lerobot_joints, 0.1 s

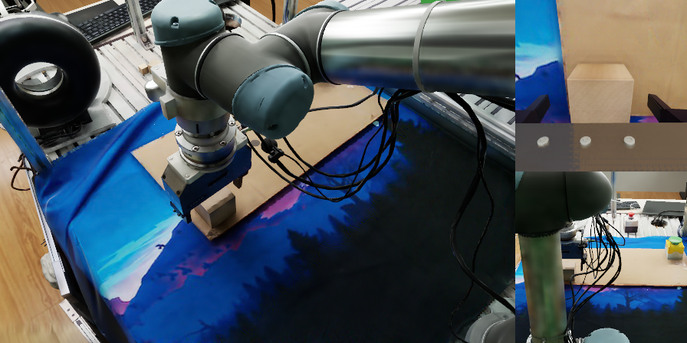R joints 7 -80 105 -115 -90 6, 506 175 57, 0 0 -100, 2 -100 0, 110. Camera 178 361 629, 45 -40 -79, -64 -77 2
{"j1.pos": 7.0, "j2.pos": -80.1, "j3.pos": 105.2, "j4.pos": -115.5, "j5.pos": -89.9, "j6.pos": 5.9, "grip.pos": 99}

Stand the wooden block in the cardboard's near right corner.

{"j1.pos": 7.0, "j2.pos": -79.7, "j3.pos": 105.2, "j4.pos": -115.4, "j5.pos": -89.9, "j6.pos": 5.9, "grip.pos": 62}
